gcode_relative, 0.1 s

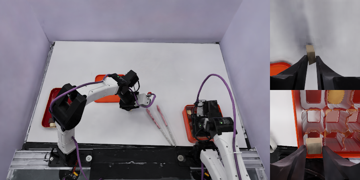R 108 -300 74, 37 2 -93, 6 -100 1, 27. L 251 28 41, -9 -37 -92, -98 18 2, 14. Camera -186 -1 951, 52 0 -86, -1 -100 0

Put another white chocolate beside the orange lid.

T1 G91 G1 X0.0 Y0.0 Z0.0 A0.0 B0.0 C0.0 S16.5
T2 G91 G1 X0.0 Y0.0 Z0.0 A0.1 B0.1 C0.1 S0.0
